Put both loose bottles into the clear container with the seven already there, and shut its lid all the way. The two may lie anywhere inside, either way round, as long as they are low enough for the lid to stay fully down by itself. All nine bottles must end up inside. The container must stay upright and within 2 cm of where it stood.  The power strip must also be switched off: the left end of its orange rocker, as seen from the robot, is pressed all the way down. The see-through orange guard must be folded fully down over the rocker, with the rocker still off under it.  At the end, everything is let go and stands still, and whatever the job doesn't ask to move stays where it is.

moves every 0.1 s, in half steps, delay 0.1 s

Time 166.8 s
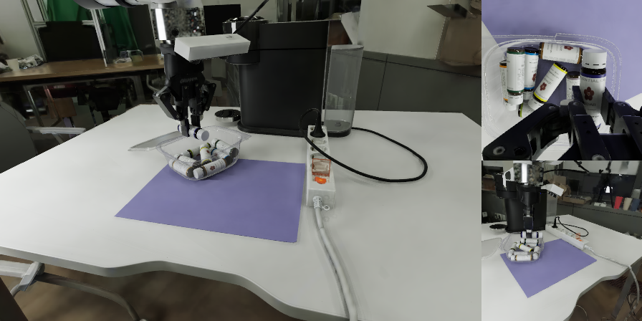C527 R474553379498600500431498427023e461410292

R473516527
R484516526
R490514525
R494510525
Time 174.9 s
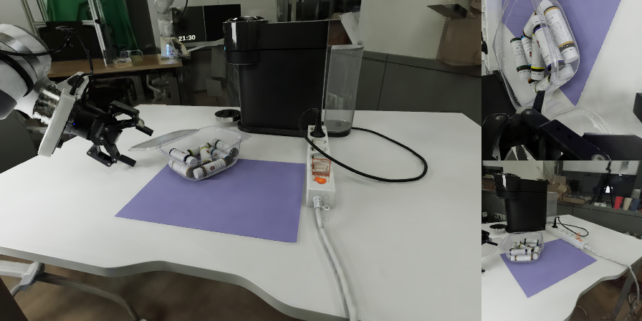C527 R446567392580559509441580493088e416436312

R498500503
hold
hold
hold
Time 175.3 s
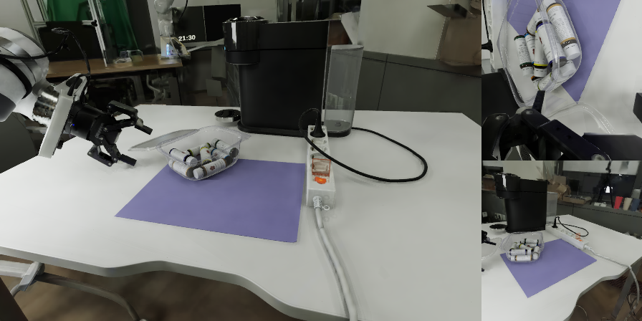C527 R446567393582557509444582494088e414437313

hold
hold
hold
hold
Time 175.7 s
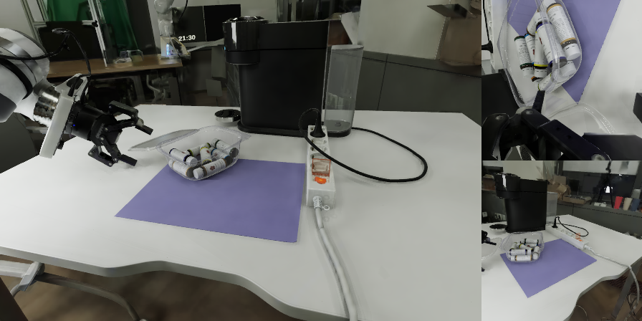C527 R446567393582557509444582494088e414438313

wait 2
R507500507
R514502515
R523502526
R528506533
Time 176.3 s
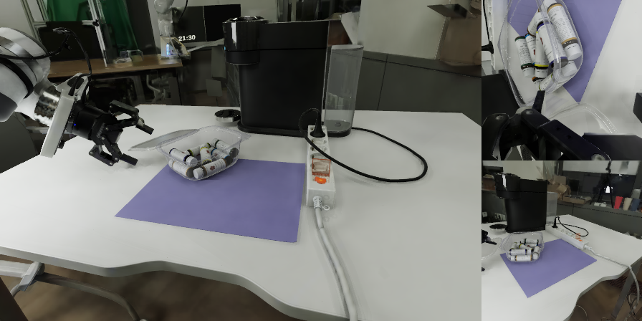C527 R447567393582557508444582495088e414438313

R523508529
R518510523
R505498521498496503500
R494482523498494503500
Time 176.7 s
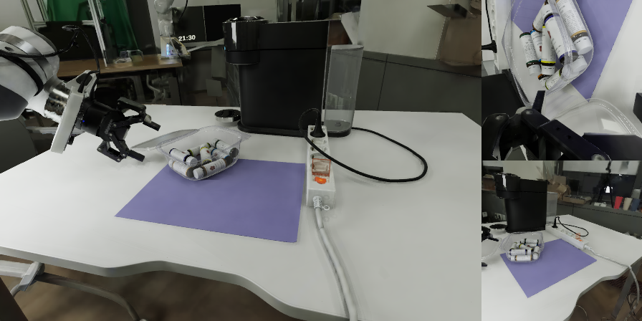C527 R450566396582556508444583496088e416438314

R492460521498494503500
R493440517496496502500
R500426507
R507418497
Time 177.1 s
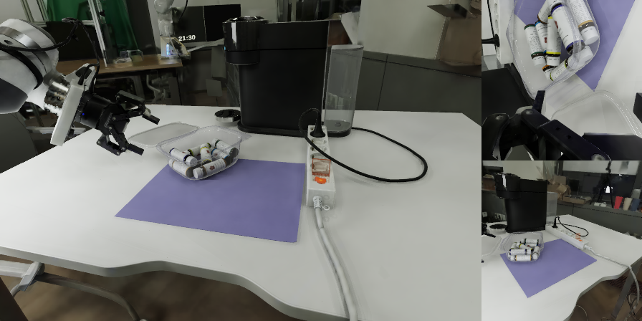C527 R449562399582557509443582496088e416437313

R498418503
R487422508496498502500
R475426514495498504500
R466426520494496501500
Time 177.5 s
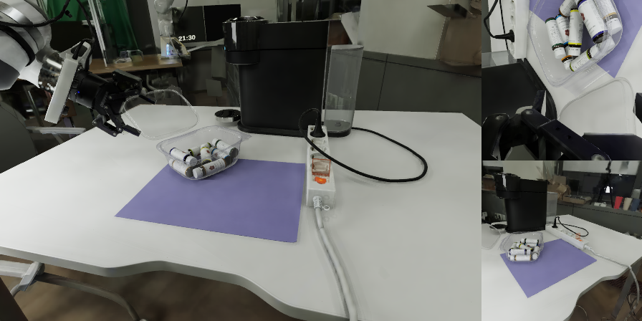C527 R449551402582557509443582496088e417432311

R477402518494496501500
R492378514
R526376491
R554380470
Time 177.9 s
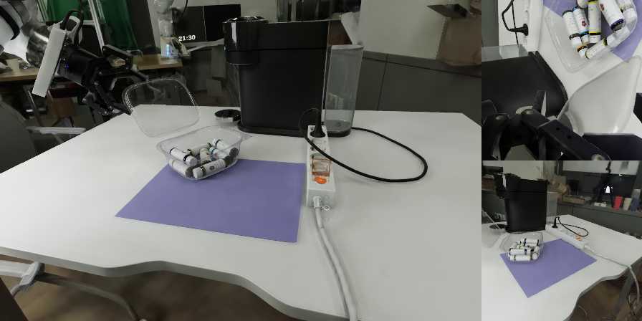C527 R446537406582556509444583496088e418427307

R576428449505510506500
R588474435513522509500
R568502446513520509500
R562524448519522511460
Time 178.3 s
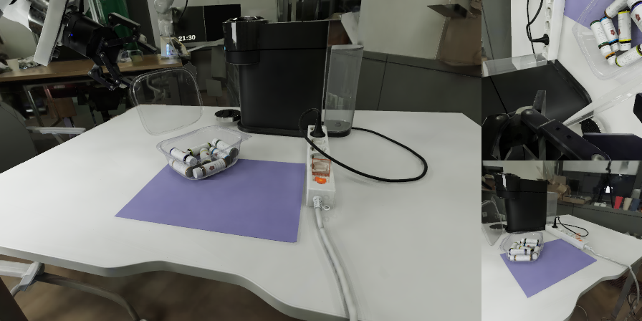C527 R456525401582557505443582502088e422419302

R561534450525526510460
R547528458522522511460
R551532456525524510460
R554536452528528513460
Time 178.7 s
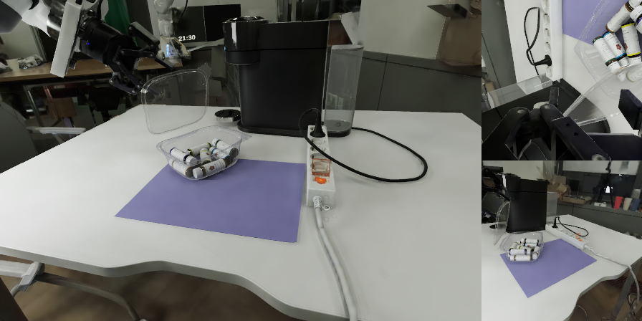C527 R465529395581558499443580518060e425417301

R546532457525524513460
R548540453527526514460
R544556453530528517466
R528554461526522516476
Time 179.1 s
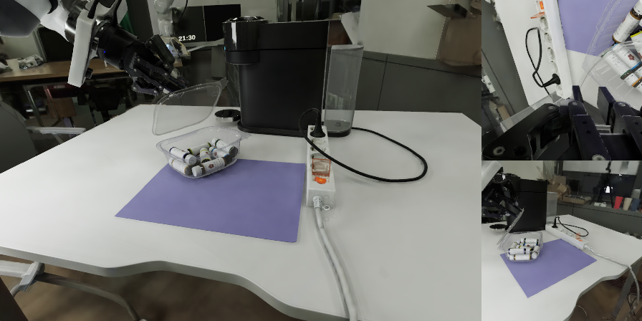C527 R474533389579561494445575536018e428416301

R536554457525528513487
R540556455530532514500
R531544468525524510500
R534548466525528510500
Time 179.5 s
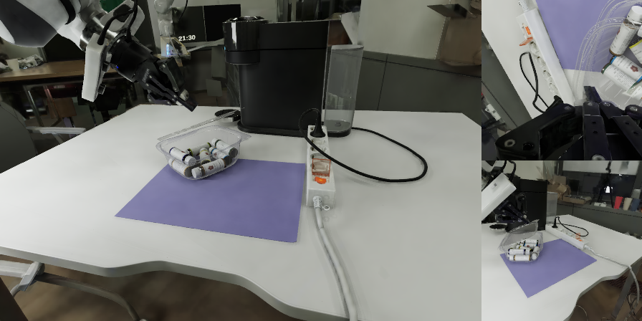C527 R480541383575566491448567553000e431416301

R536552464529532511500
R541546463529534511500
R548536463529532511500
R560510464527530510500
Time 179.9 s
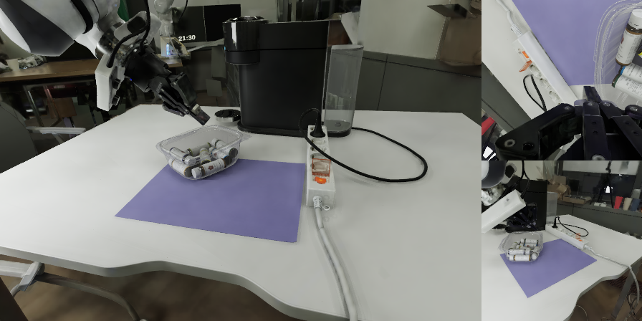C527 R486547378571569487456557569000e433416302

R568490463529530511500
R562478465526528511500
R562470461528528513500
R563466457528528513500
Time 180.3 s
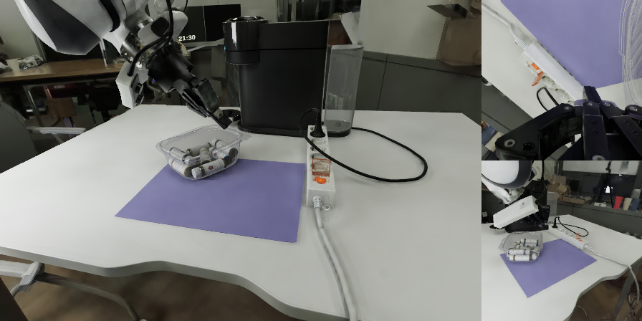C527 R497547374567573485468547582000e438415301

R557470458525526513500
R560474454527528514500
R564478455528528513500
R556482459526526511500
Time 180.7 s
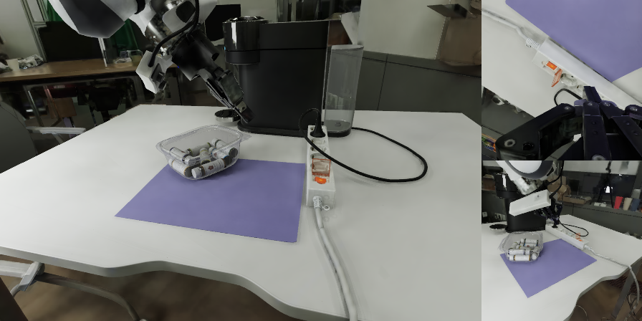C527 R509542369562577484480535591000e443411296

R560488457526526511500
R563494457528528513500
R558496460526526511500
R562508461527528510500
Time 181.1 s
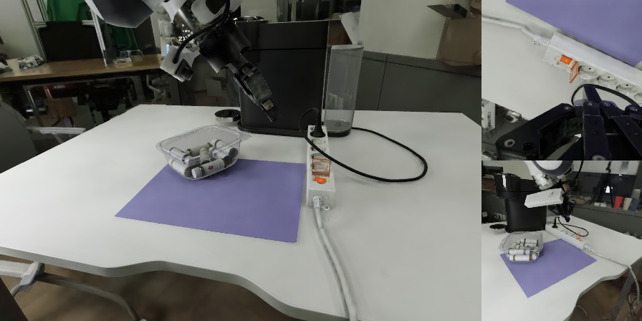C527 R520541363556581485493524597000e448409293

R562516461527528510500
R554522465526526509500
R551542470526526509500
R546562477527528510500
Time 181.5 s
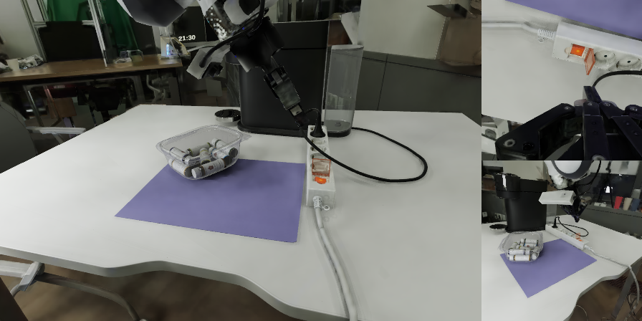C527 R531542358551585487507511599000e453409293

R538570481523526509500
R529584487515516506500
R519584494510508503500
R512580501506502502500
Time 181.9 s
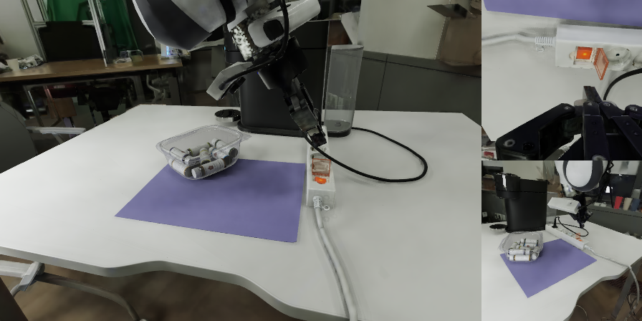C527 R537551353546588489519502598000e457412296

R511570505
R512558511
R511546513
R509538511
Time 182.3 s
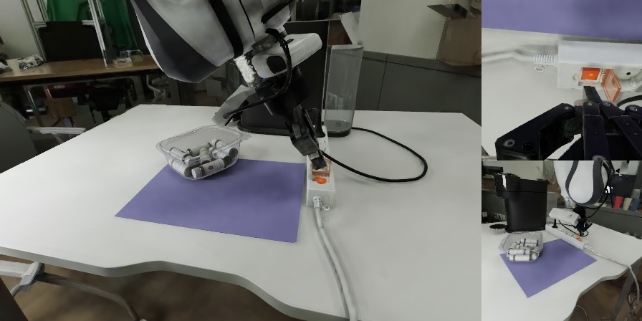C527 R537561353546588489520502598000e458418302

R507526510
R506524509
R504522508
R503524510
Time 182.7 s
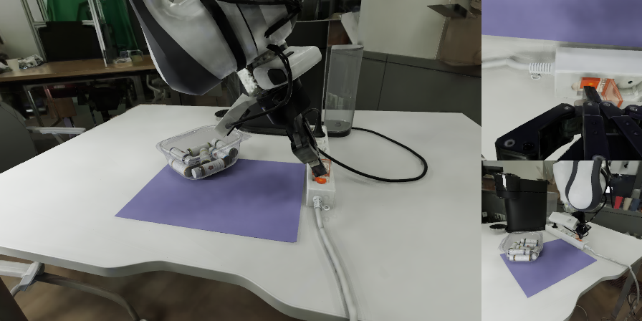C527 R538565353546588489520502598000e459421305

R503526507
R503526507
R503522507
R503516507
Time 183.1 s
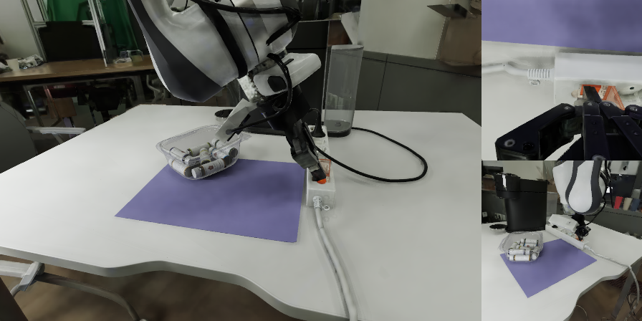C527 R538567353546588489520501598000e459422306

R501514508
R501510508
R501510506
R501510506
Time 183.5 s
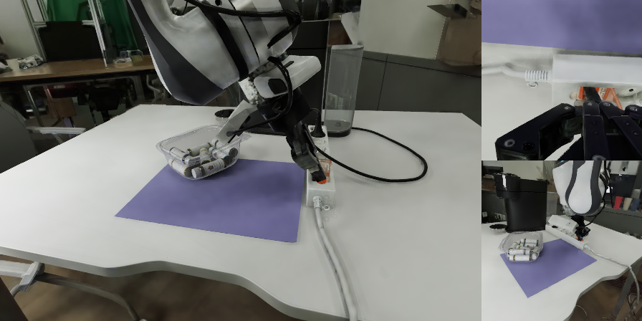C527 R538567354546588490520501598000e459423307

R500510503
R500510500
R498510499
R498510499
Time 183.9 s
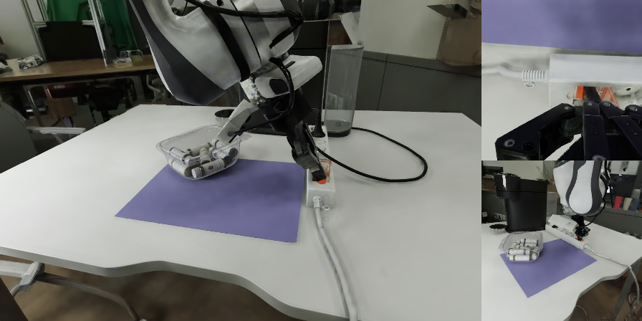C527 R538567354546588491520500598000e459423307

R498510499
R498510499
R498510499
R498510499
R501472496
R500436493
R506412502
R509392509
R511408533
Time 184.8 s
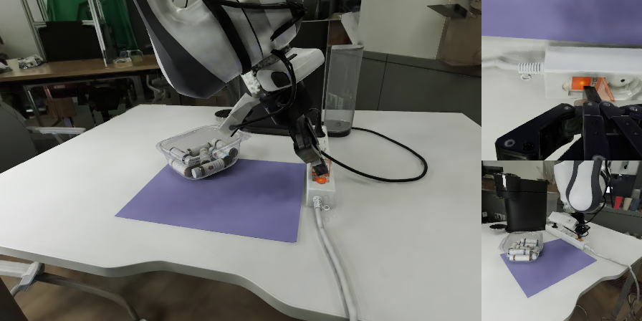C527 R540563356546588492520498598000e459421305

R512434555
R505462545
R503496534493498503500
R504522525493498503500
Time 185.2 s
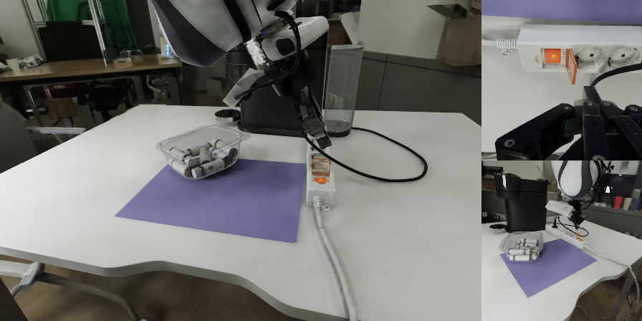C527 R542555363546588493521497598000e460419303

R505542511492498501500
R504554501493498500500
R500538476494498501500
R493516458
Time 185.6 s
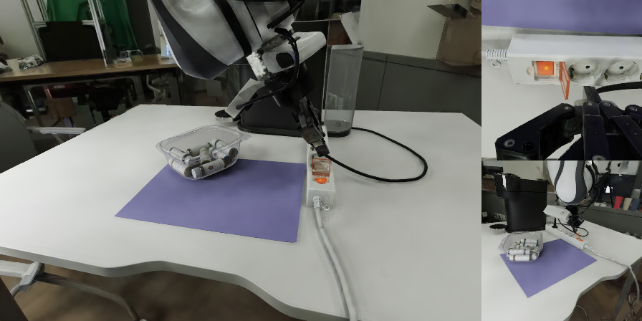C527 R542561364546588491520499598000e461423306

R490494441
R485480428
R482486436
R477494446
